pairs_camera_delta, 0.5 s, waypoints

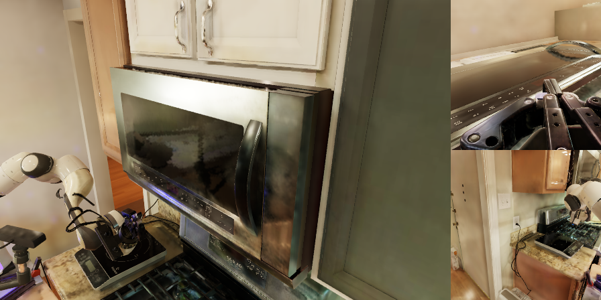R -285 218 992, 41 -55 -73, 60 77 -24, 2. Camera 1008, 0 -94 -35

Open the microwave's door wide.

position x=+15 y=-32 z=+9 rotation rx=-0.7 ry=-0.5 rz=-1.8 grip=-1
